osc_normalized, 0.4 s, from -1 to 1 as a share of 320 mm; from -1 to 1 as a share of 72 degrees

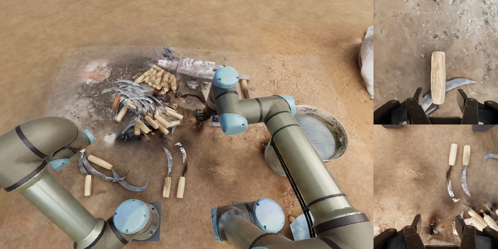R 363 -52 464, 10 7 -99, 1 100 7, 58. L 417 733 120, 35 6 -94, 77 -60 24, 58. Camera -87 48 1197, 52 0 -86, -1 -100 0

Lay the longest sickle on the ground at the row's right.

[0.000, 0.000, 0.000, 0.000, 0.000, 0.000, -0.33, 0.014, 0.001, -0.034, 0.000, 0.000, 0.000, -0.33]
